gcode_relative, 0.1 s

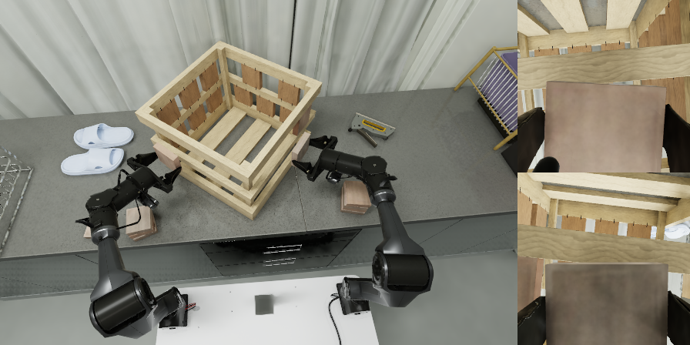R 373 -150 201, 59 73 -35, -80 60 -11, 77. L 372 258 202, 77 -54 -34, 61 78 14, 77. Camera -88 1 882, 51 -2 -86, -7 -100 -2

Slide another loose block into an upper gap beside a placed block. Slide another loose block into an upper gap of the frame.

T1 G91 G1 X0.7 Y0.8 Z-0.9 A0.2 B0.1 C-0.1 S59.7
T2 G91 G1 X0.8 Y-0.5 Z-0.4 A-0.2 B0.2 C0.3 S60.3
